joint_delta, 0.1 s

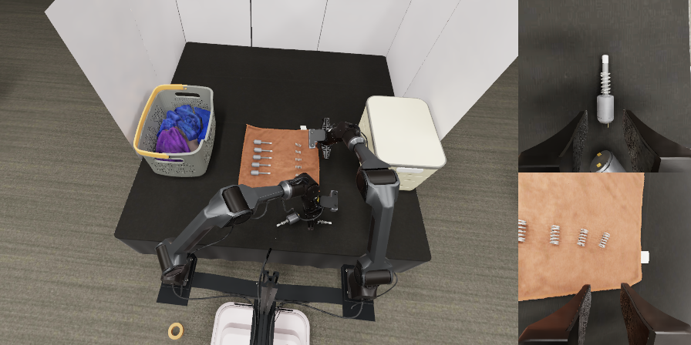R joints 11 130 -103 19 40 -100, 544 -171 100, 44 30 -85, 88 4 47, 29. L joints -58 135 -107 -13 54 41, 225 -163 49, -5 -28 -96, -100 8 2, 36. Camera -198 22 1031, 52 3 -85, 7 -100 0

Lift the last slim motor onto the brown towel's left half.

R500500500500500501501 L500500500500500500501
